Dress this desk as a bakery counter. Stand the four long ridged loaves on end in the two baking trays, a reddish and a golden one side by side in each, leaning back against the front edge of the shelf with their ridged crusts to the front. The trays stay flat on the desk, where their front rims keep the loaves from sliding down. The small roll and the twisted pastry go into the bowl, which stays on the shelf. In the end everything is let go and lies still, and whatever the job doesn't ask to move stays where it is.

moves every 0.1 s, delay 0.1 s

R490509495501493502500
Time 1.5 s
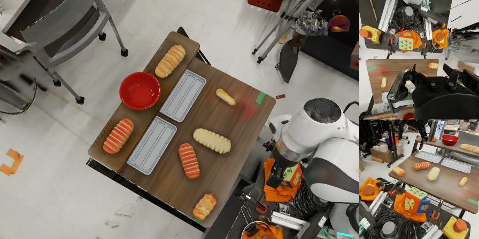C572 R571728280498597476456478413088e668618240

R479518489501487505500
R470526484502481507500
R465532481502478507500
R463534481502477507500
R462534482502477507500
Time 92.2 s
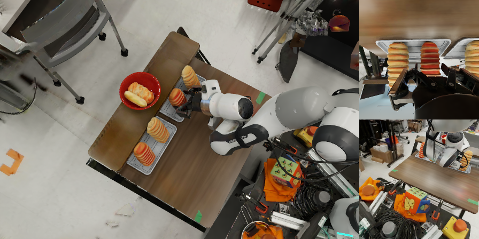C572 R499783361438570536449499414080e603666300

R548458470493500488508
R548458471491500485500
R548463472490500483500
R541475477491501486500
R533483483494501490500
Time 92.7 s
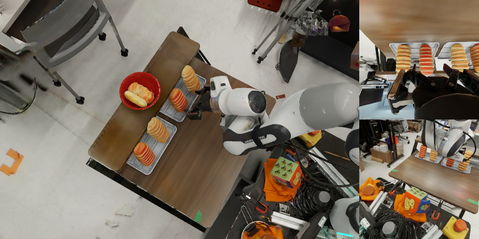C572 R510769354448580528450498413088e610649293

R525493487496502494500
R520500490497502495500
R517502492497502496500
R515501494498501496500
R512497495499501497500
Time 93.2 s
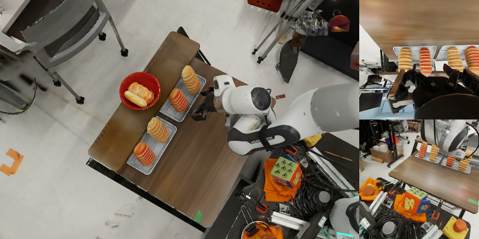C572 R514768352451583527449498414088e613643290

R508496497
R504496498
R501498498
hold
R499502500
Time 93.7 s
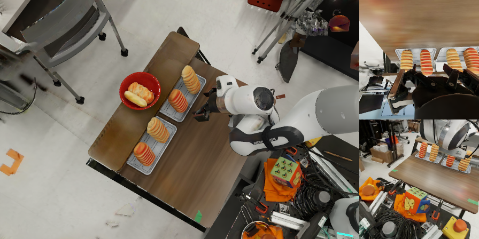C572 R516766351453584527448498414088e614641288

R499502501
R499502502
R498501502
R498501502
R498501501
R498501501
R498501501
R498501501
R498501501
R498501502
R498501502
R498501502
R498501502
R498501502
R498500501
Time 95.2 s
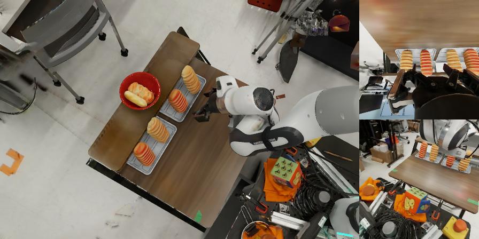C572 R516767351453584527449499414088e614641288

hold
hold
hold
hold
hold
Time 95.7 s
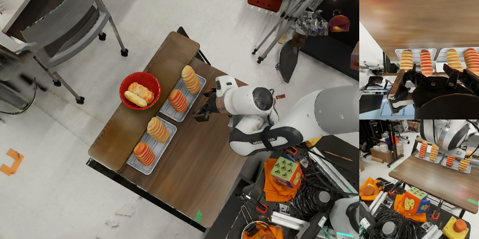C572 R516767351453584527449499414088e614642288

done
